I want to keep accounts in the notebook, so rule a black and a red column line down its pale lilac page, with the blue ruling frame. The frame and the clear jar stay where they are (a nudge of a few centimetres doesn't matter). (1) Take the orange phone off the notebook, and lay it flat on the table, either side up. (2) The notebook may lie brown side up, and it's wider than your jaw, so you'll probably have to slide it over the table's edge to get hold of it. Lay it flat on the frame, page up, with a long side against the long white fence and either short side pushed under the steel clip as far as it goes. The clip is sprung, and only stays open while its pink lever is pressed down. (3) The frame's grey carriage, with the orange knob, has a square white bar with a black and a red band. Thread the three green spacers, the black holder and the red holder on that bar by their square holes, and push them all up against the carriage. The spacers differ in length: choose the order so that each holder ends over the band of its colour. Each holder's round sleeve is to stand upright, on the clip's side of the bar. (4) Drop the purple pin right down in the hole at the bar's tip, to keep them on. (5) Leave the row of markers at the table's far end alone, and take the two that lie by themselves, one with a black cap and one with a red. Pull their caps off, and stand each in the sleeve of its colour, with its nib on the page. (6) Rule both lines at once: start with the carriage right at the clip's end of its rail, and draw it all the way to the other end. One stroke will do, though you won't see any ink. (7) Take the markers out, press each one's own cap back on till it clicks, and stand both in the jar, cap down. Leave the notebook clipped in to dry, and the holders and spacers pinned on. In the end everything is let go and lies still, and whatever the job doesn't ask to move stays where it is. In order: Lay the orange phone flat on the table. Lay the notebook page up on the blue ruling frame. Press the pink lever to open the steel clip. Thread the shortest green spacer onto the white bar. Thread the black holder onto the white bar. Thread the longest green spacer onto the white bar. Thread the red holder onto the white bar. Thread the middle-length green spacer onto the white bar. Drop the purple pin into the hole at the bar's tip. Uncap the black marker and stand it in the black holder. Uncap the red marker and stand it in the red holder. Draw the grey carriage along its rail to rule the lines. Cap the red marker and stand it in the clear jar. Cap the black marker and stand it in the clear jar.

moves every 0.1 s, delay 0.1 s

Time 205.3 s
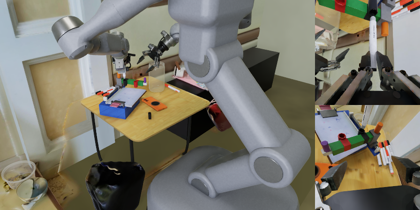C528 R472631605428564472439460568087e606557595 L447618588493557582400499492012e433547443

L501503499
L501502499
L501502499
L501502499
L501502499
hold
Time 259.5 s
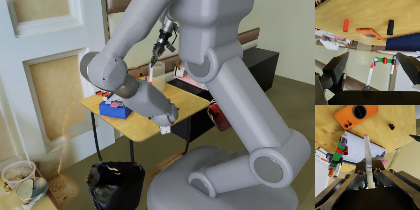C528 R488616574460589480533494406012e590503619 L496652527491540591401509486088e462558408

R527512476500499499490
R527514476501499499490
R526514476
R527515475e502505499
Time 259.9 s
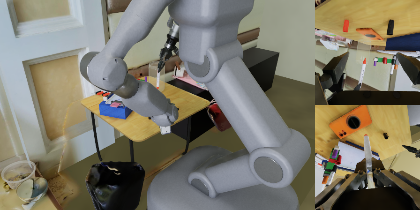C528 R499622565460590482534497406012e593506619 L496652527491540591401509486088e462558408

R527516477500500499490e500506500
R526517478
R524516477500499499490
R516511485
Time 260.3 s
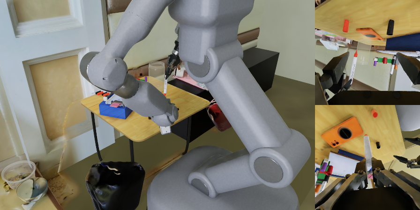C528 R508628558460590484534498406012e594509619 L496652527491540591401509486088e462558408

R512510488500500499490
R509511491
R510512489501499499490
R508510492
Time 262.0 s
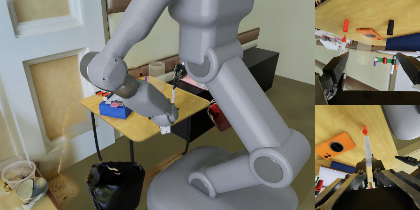C528 R516637551463592486534499406012e591516618 L496652527491540591401509486088e462558408

R497505502502500496490
R498503500
R497500501
hold
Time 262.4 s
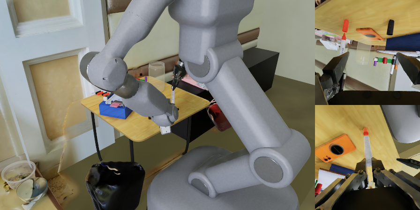C528 R515638552467594487534499406012e586517618 L496652527491540591401509486088e462558408

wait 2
R500501500
R500503500
R500506500
R501507500
R501508500
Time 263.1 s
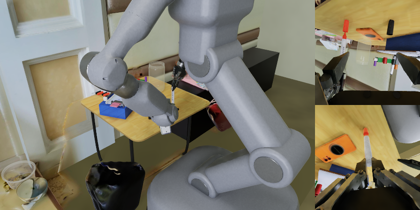C528 R515640552467594488534500406012e586518618 L496652527491540591401509486088e462558408

R501508500
R501508499
R501508499
R501508499
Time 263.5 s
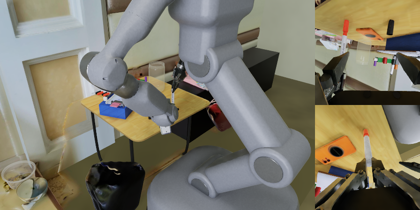C528 R515642552467594488534500406012e585519618 L496652527491540591401509486088e462558408

R501508499
R501507499
R501507499
R502507500
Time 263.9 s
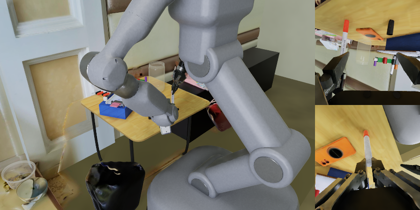C528 R515645552467593488534500406012e584521617 L496652527491540591401509486088e462558408

R502508500
R503506500
R505506501
R506506502
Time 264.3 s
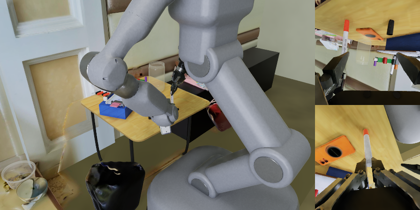C528 R514645551466593487534500406012e584521617 L496652527491540591401509486088e462558408

R506506502
R506496502
R506487502
R504478501
R499474499
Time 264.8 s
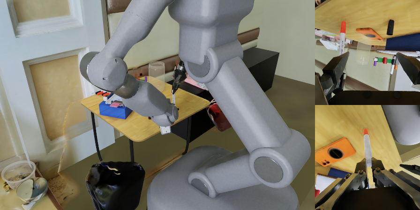C528 R516642552468594488534499406012e585519618 L496652527491540591401509486088e462558408

R498484499
R498493499
R500499500
hold
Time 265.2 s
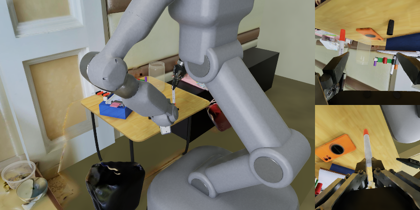C528 R516638552467594487534499406012e588515618 L496652527491540591401509486088e462558408

R498478505500500501490
R496456509
R489447519
R485449526
R482455537501501503490
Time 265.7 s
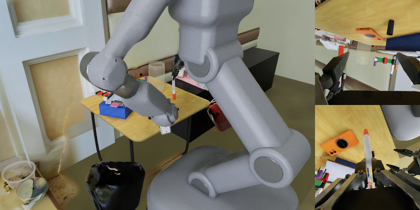C528 R514621558468594486534498406012e596505618 L496652527491540591401509486088e462558408

R481459541501500503490e523463495
R483469541e514467496
R484477541
R487481536501501501490
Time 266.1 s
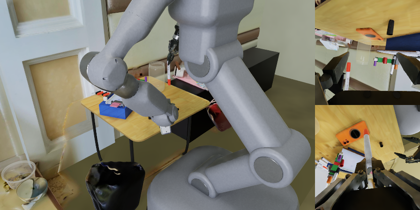C528 R509609570466593486535499406012e603494617 L496652527491540591401509486088e462558408

R486483536
R486484537e500478497
R486485537e496476498
R486486538501501501490
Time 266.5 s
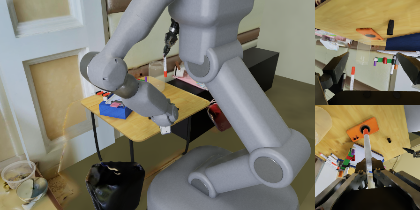C528 R504603582466593485535498406012e605488616 L496652527491540591401509486088e462558408

R486488538
R486489538
R486490537e488481499
R485491538e485480499
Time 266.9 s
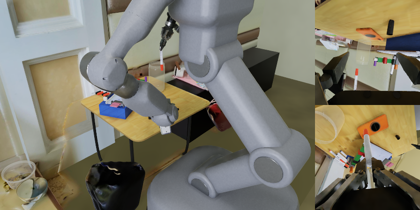C528 R499598595465592485534498406012e603483615 L496652527491540591401509486088e462558408

R487492539502500501490
R487494539
R487496537
R487496535e483490500
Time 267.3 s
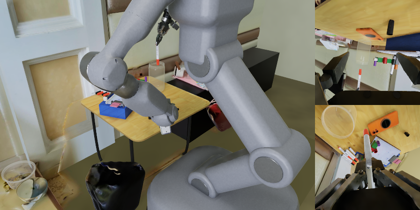C528 R494595609464592486535499406012e598478615 L496652527491540591401509486088e462558408

R492498524e486491500
R494501520500501501490
R495503517
R496505517
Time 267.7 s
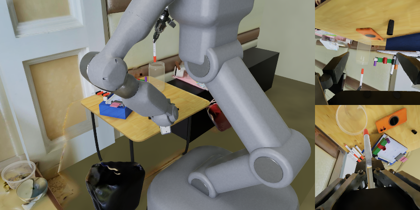C528 R490594619463592486534499406012e594476616 L496652527491540591401509486088e462558408

R496504513
R496504510
R497503508
R497502508
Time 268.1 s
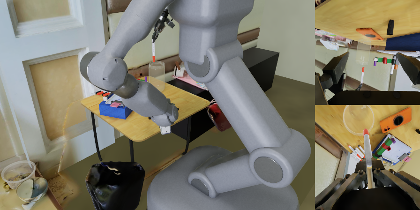C528 R489596623463592486534499406012e591477616 L496652527491540591401509486088e462558408

R497502508
R497502507
R498502506
R498501503
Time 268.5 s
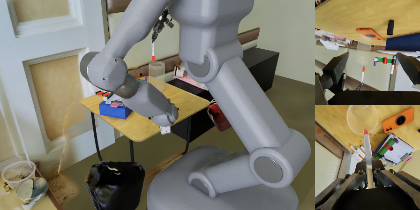C528 R488596626463592486534499406012e589477616 L496652527491540591401509486088e462558408

hold
hold
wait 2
R499515500
R498530501
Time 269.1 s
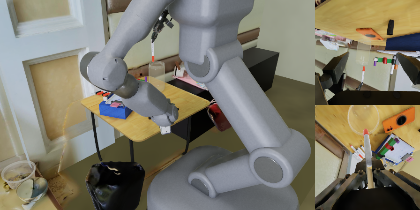C528 R487598627462591486534500406012e588479617 L496652527491540591401509486088e462558408

R501533499
R502533499
R501535500
R502537499
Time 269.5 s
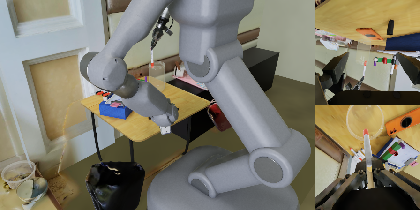C528 R487609627462592486534500406012e583483618 L496652527491540591401509486088e462558408

R502538499
R501538499e490526503
R502537499e492526502
R502535499
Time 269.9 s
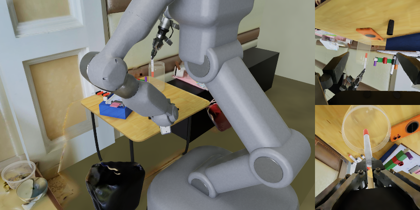C528 R487624627462592486534500406012e578492619 L496652527491540591401509486088e462558408

R501532500
R502528500
R501522500
R501516500
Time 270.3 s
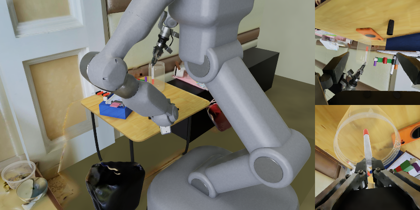C528 R487636627463592486534500406012e575499620 L496652527491540591401509486088e462558408

R500512500
R500511500
R500509500
R500508500
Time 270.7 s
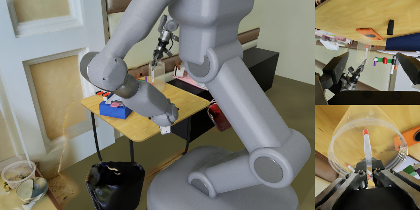C528 R487641627463592486534499406012e572503619 L496652527491540591401509486088e462558408

R500507500
R500507500
R500507500
R500505500
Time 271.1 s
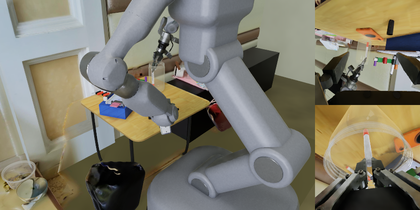C528 R487644627463592486534499406012e571505619 L496652527491540591401509486088e462558408

R500503500
hold
hold
hold
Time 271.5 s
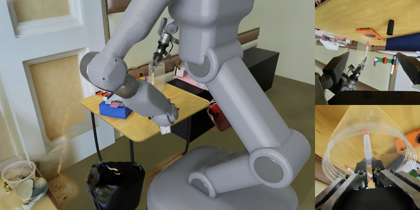C528 R487644627462592486534500406012e571505619 L496652527491540591401509486088e462558408

hold
R501501500500500500514
R501501500500500500514
R501500500500500500511
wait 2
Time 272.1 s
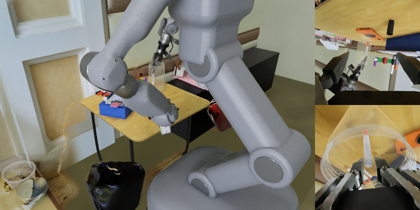C528 R487644627463592486534499406024e571505619 L496652527491540591401509486088e462558408

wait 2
R500481501
R500462500
R497451501
R497450500
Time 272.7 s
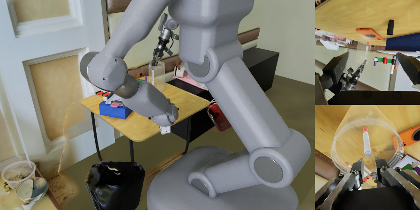C528 R487633627463592486534499406024e575499620 L496652527491540591401509486088e462558408

R489457489499499499500
R479462479498499498500
R471473472e489492499
R470482473499499499500e485498499
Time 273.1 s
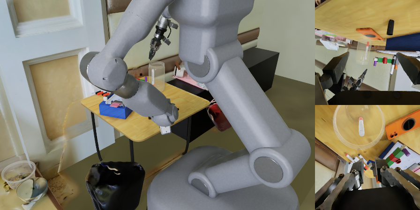C528 R483620623465592485534497406024e576491619 L496652527491540591401509486088e462558408

R475490475
R474492474499499498507
R474494474499499498507
R474494475499499499506
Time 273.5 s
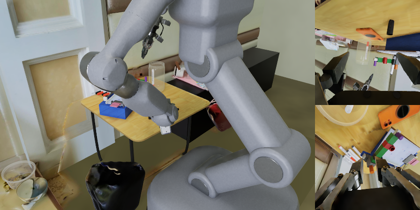C528 R472615613467593484534495406027e569490618 L496652527491540591401509486088e462558408

R475497477499500498505
R475499477
R475499479499499499500e470496492
R485500486e477492492
